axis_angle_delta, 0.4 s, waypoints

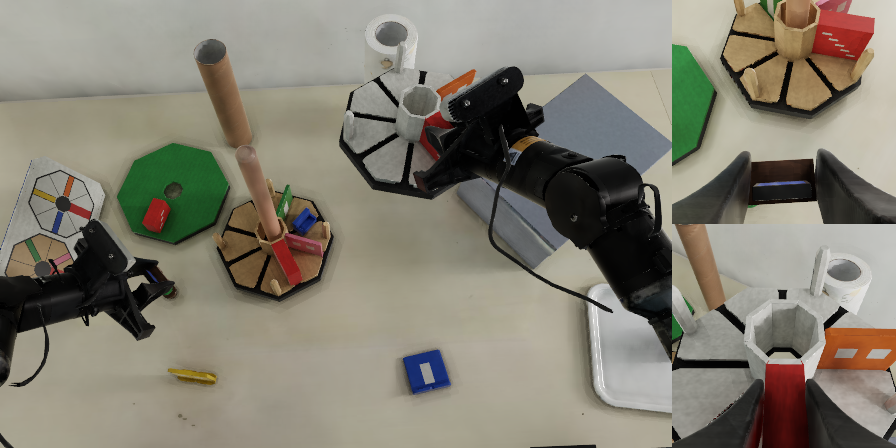R 413 -118 329, 71 39 -59, 50 -87 2, 22. L 302 282 157, 39 -51 -77, -79 -61 0, 35. Camera 70 22 865, 39 0 -92, -5 -100 -2

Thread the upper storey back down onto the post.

right position: -0.7 6.8 7.1; rotation: 0.87 0.35 0.36 1.5; gripper: 0.0
left gripper: 0.0
